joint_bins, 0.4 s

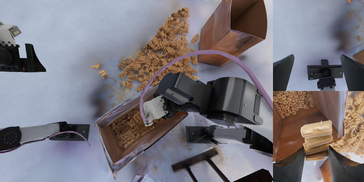R joints 68 97 115 -87 2 -46, 153 -118 389, 17 33 -93, 89 36 29, 41. L joints 11 85 109 -87 6 11, 272 457 412, 46 -2 -89, -3 -100 1, 87. Camera 53 6 830, 28 1 -96, 2 -100 -1

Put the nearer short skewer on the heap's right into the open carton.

146 132 108 151 132 141 104 128 128 128 128 128 128 255
